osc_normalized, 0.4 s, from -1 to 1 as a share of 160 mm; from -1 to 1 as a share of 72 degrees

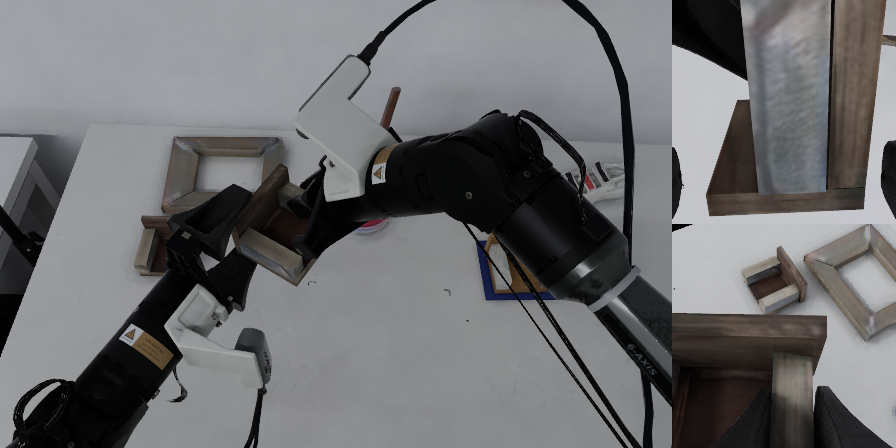R 335 84 297, 36 60 -71, 87 -49 3, 16. L 307 146 288, 89 -46 3, 3 -1 -100, 84. Camera -5 38 762, 56 3 -83, 6 -100 0

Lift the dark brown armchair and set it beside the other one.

[0.000, 0.000, 0.000, 0.001, 0.001, -0.003, 1.00, -0.204, 0.107, -0.036, -0.004, 0.026, -0.013, -0.91]
